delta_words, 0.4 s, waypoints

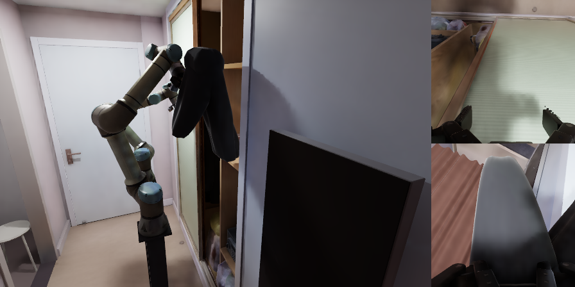R -120 78 1045, 37 49 -79, 76 33 56, 47. L -221 348 1747, 43 89 16, -37 1 93, 88. Camera 1765, 0 29 96, 100 0 0

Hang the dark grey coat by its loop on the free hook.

R left 3 up 11 near 16 ccw 2 close 40
